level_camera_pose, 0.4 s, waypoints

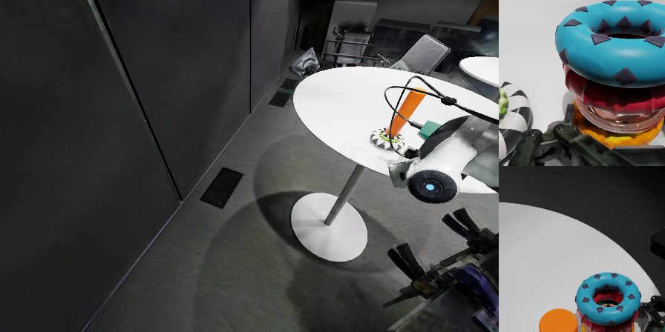R 577 437 438, 68 40 62, 67 0 -74, 86. Camera 452, 0 73 68, 100 0 0
R644609360568540562567500426086

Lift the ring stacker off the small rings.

R644610360568539562568500426046
